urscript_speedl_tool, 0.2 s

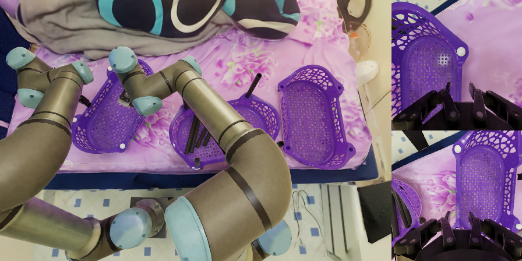R -238 767 345, -10 99 5, -88 -12 45, 50. L -537 831 365, 11 99 -6, -89 13 45, 50. Camera 933, -1 96 26, 100 1 0

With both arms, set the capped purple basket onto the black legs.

speedl(in_tool([-0.001, -0.002, 0.051, 0.00, 0.00, 0.00]), a=5) # right
rq_move(111) # right
speedl(in_tool([-0.002, 0.000, 0.052, 0.00, 0.00, 0.00]), a=5) # left
rq_move(110) # left
